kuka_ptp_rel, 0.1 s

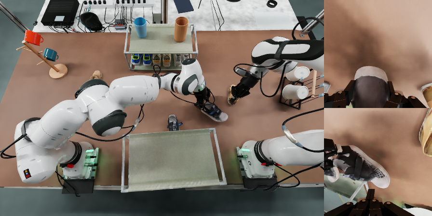R joints 11 -7 -5 -148 28 109 -14, 285 -387 161, -48 38 -79, -5 -91 -41, 0. L joints -65 59 2 -64 -41 130 -90, 286 -253 73, -31 -42 -85, 78 -63 2, 58. Camera -50 18 932, 35 1 -94, -1 -100 -1

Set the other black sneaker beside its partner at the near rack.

L: PTP_REL {A1 -0.02, A2 0.05, A3 0.03, A4 0.23, A5 0.20, A6 -0.22, A7 -0.23}
L: GRIP(17.5)
